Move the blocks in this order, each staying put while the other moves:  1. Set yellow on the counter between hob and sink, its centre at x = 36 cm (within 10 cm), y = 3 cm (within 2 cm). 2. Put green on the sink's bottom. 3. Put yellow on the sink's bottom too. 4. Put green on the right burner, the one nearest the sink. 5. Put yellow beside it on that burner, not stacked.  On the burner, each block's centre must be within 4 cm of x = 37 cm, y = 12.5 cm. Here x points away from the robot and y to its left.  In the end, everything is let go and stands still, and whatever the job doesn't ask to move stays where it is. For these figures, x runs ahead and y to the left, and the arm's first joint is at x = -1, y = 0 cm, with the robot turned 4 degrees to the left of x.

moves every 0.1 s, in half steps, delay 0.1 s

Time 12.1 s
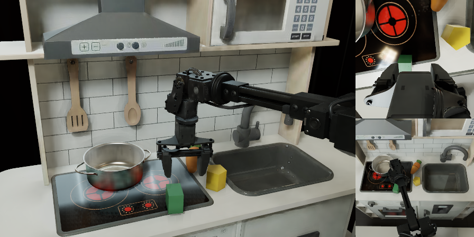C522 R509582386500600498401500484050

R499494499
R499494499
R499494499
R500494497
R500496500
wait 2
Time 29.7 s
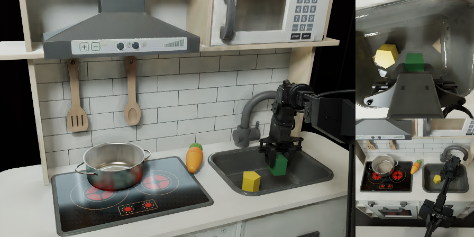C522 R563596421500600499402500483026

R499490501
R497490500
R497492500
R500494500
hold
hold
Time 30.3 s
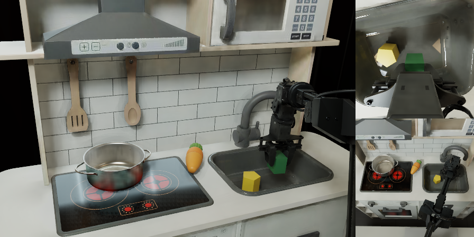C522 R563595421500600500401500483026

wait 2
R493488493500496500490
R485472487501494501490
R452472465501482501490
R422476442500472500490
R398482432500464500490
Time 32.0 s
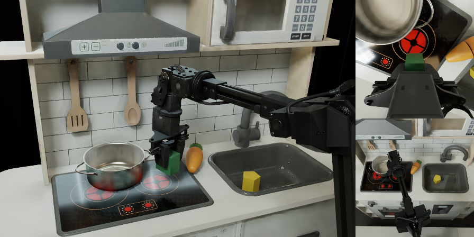C522 R501583396498600502434500425026

R489554491496494499490
R500544497
R501538499
R500524500500500500515
R501516499499500499515
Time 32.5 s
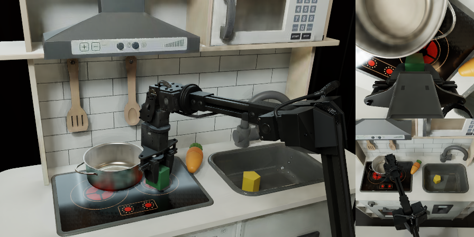C522 R498590395499600501436500423026

R500510500500498500513
R500510500
R501510501
R501510501
R500506500
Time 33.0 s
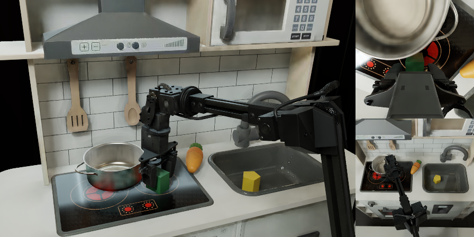C522 R498591395499600501436500423040

R500504500
hold
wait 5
R497478503
R496456504
R500438506500502500511
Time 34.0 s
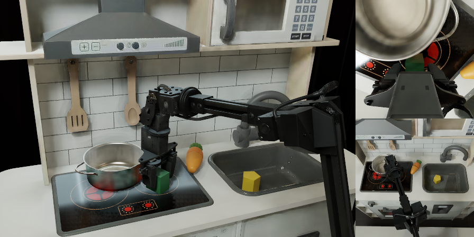C522 R498591395499600500436500423040

R503422506500502500511
R534448523500510500506
R563478539501518501500
R597502554500528500500
R618514564500534500500
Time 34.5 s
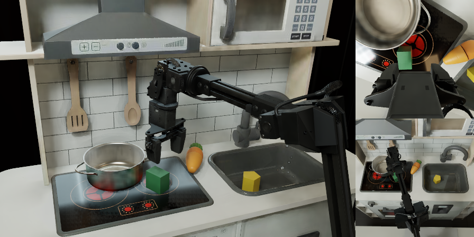C522 R504581400499600500431500428051

R623520564500534500500
R623522564501534501500
R619522563501534501500
R618524561500532500500
R593532550500526500500
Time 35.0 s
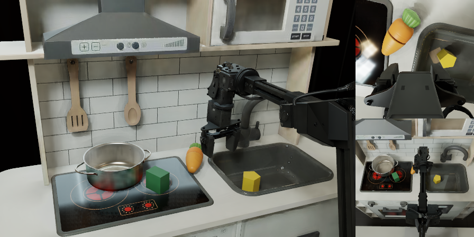C522 R532586414499600500414500449051

R569540537499520499500
R538540519500510500500
R515546507
R506526500
R503510497
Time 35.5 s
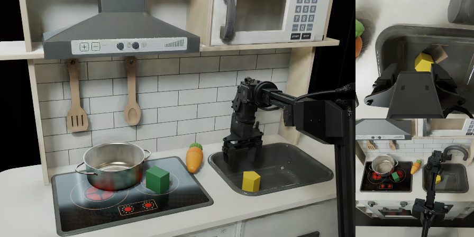C522 R542596421499600501409500460051

R504498501
hold
hold
hold
hold
hold
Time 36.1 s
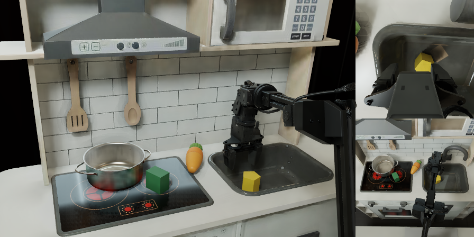C522 R543597421500600500409500459051

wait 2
R514498495
R528498492
R530522491
R526538492
R513544490
R504542493
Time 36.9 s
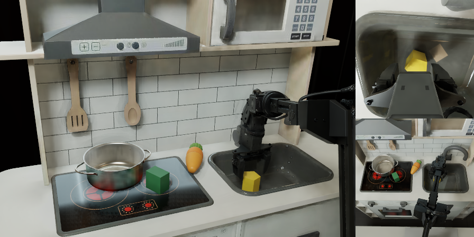C522 R548602420500600500409500459051

R501534496
R500524497
R500516497497498500460
R500508497497498500460
R500506497499500499463
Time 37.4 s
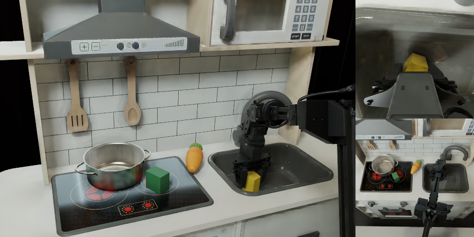C522 R548607419499600501409500459037

R500504497500500500464
R500504497500500500464
R500506497
R496476501499502501490
R494446506499504501490
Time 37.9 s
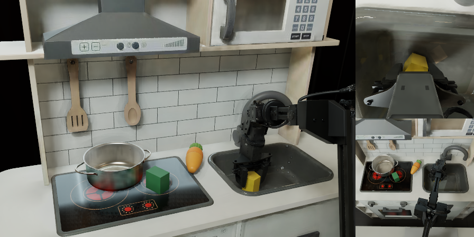C522 R548607419499600501409500459037

R486428500500512500490
R473426492503518500490
R479450493503512500490
R486474500
R492486500
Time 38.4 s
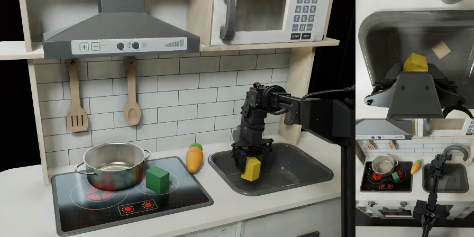C522 R547597418500600499406499466037

R494490500
R494490500
R494490500
R494492500
R496494499
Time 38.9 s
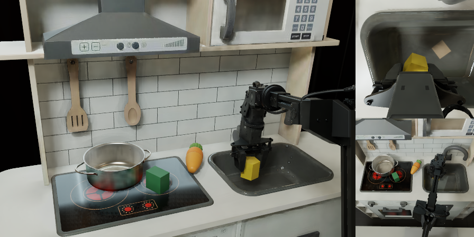C522 R547596418500600499406499467037

R497496500
hold
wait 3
R496476499501504499490
R489456497500510500490
R458446488501536501490
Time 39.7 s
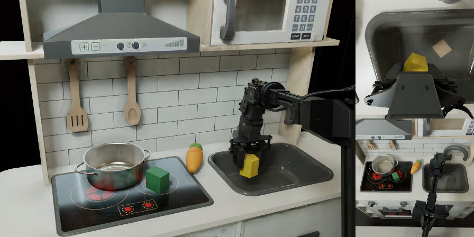C522 R545593418500600498405499469037

R431446478503560500490
R414458472501566499490
R407470470501566499490
R409480472500566500490
R409484472500568500490
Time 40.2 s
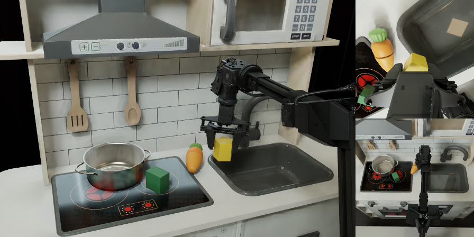C522 R528582412500600499405500531037

R410494470500568500490
R409504469500568500490
R423530469499558499490
R437552469497546500490
R462560481496524499490
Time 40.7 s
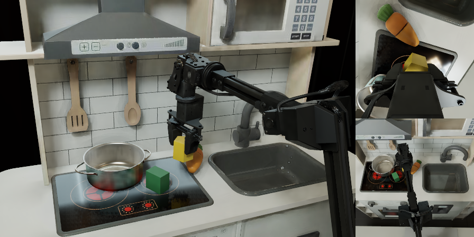C522 R508580405499600501443499582037

R486564491497506497490
R497554500
R501538501
R500522500499500499515
R500514500499500499515
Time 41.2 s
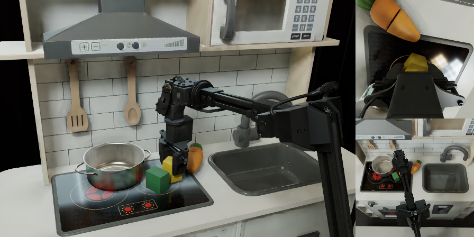C522 R504590404499600500449500586037

R500512500500500500512
R500512500
R500510500
R500510500
R501508501
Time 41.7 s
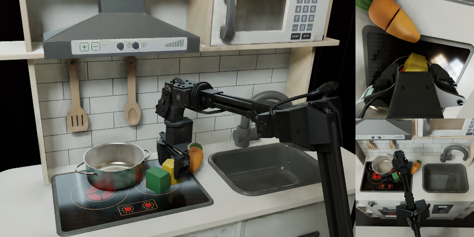C522 R504591404499600500449499586050

R500504500
R500504500
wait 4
R500478503
R496458507
R499438504
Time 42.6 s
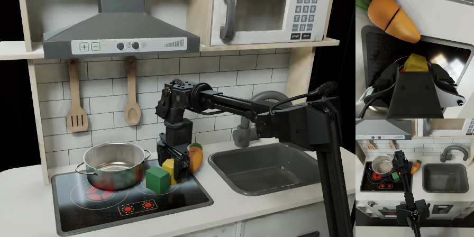C522 R504590404499600500449500586050

R504422501
R540442489
R571462479
R600476468
R619482468
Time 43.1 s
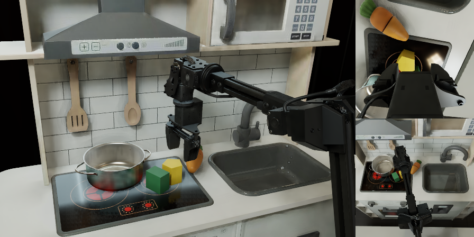C522 R511579400501600498449502586050

R598486475
R574486484
R538488494
R517492500
R507494502
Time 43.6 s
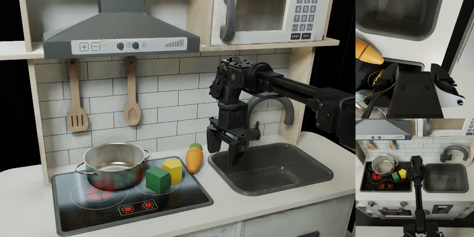C522 R528578395500600498450501587050

R504494501
R506494500
R504494501
R504496501
hold
hold
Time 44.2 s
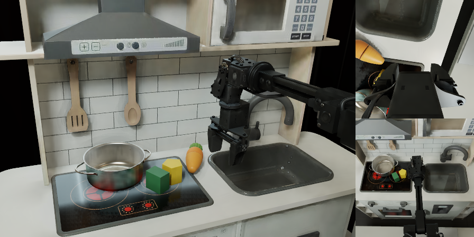C522 R529578395500600499450501586050

hold
hold
hold
hold
hold
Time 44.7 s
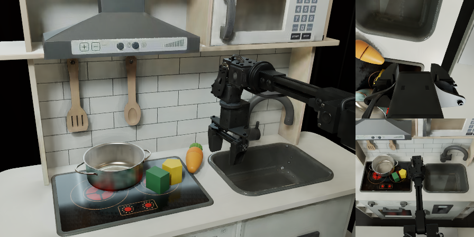C522 R529578395500600499450501586050

hold
hold
hold
hold
hold
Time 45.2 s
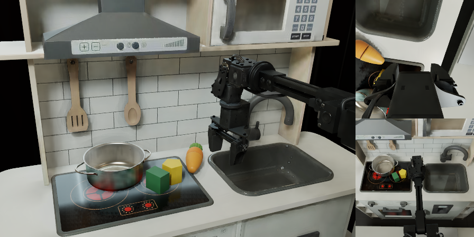C522 R529578395500600499450501586050

hold
hold
hold
hold
hold
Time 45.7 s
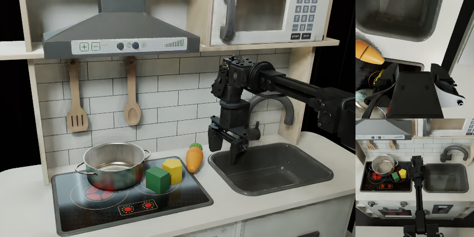C522 R529578395500600499450501586050

done
